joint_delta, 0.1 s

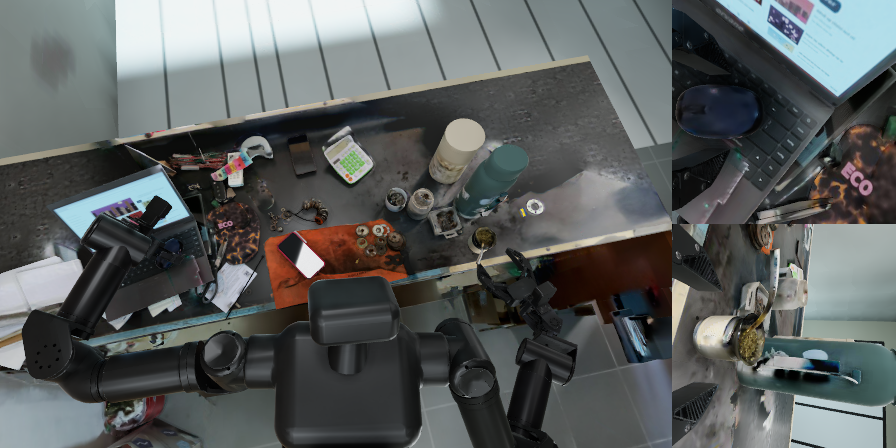R joints 47 -20 -42 -109 -34 -6 53, 293 -442 52, 88 40 -26, 42 -91 1, 95. L joints 100 82 97 -114 47 70 -40, 309 531 37, 8 -4 -100, -50 -87 -1, 81. Camera 8 15 1186, 32 0 -95, -1 -100 -1

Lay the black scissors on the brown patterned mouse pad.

R500500500500500500500499 L500499500499499499499501
